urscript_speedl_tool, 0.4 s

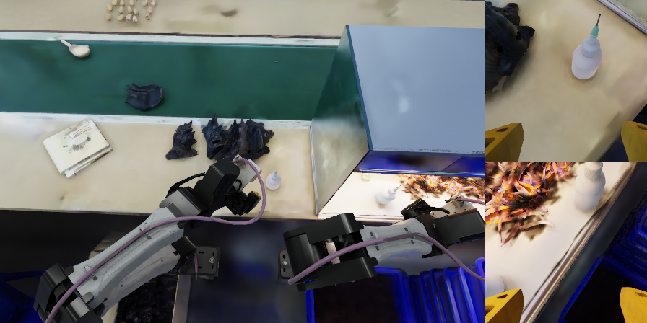R 492 703 172, 59 72 37, 55 -2 -84, 67. L 7 698 269, 51 72 48, 70 -2 -72, 69. Camera 810, 0 90 44, 100 0 0

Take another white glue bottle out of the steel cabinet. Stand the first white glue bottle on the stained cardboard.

speedl(in_tool([0.032, 0.034, 0.055, 0.03, 0.03, 0.03]), a=5) # right
rq_move(72) # right
speedl(in_tool([-0.007, 0.024, 0.019, -0.05, 0.05, 0.07]), a=5) # left
rq_move(69) # left
